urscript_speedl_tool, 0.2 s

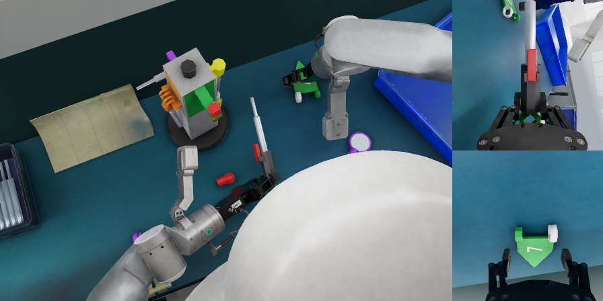R 170 1001 431, -10 98 19, -98 -7 -18, 68. L 81 961 211, 75 30 59, 45 -88 -12, 24. Camera 1034, 0 96 27, 100 0 0

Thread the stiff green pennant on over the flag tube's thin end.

speedl(in_tool([0.002, -0.002, 0.042, 0.00, 0.00, 0.00]), a=5) # right
rq_move(0) # right
speedl(in_tool([0.000, 0.000, 0.000, 0.00, 0.00, 0.00]), a=5) # left
rq_move(255) # left
